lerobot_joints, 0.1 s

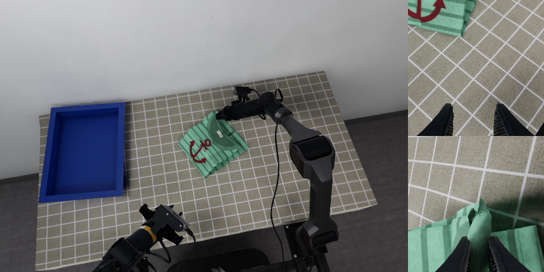R joints 5 129 -89 58 47 -39, 486 -109 58, 27 66 -70, 22 -75 -62, 12. L joints -51 45 -27 -2 32 1, 147 115 171, 44 -52 -73, -78 -63 -1, 27. Camera 23 50 1036, 37 -8 -93, -20 -98 0
{"right_j1.pos": 4.9, "right_j2.pos": 129.1, "right_j3.pos": -89.3, "right_j4.pos": 57.8, "right_j5.pos": 47.3, "right_j6.pos": -39.0, "right_grip.pos": 12, "left_j1.pos": -50.6, "left_j2.pos": 44.8, "left_j3.pos": -27.0, "left_j4.pos": -1.6, "left_j5.pos": 32.1, "left_j6.pos": 0.7, "left_grip.pos": 27}

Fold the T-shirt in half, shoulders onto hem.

{"right_j1.pos": 3.8, "right_j2.pos": 129.4, "right_j3.pos": -90.4, "right_j4.pos": 59.4, "right_j5.pos": 48.9, "right_j6.pos": -40.9, "right_grip.pos": 0, "left_j1.pos": -50.6, "left_j2.pos": 44.8, "left_j3.pos": -27.0, "left_j4.pos": -1.6, "left_j5.pos": 32.1, "left_j6.pos": 0.7, "left_grip.pos": 28}
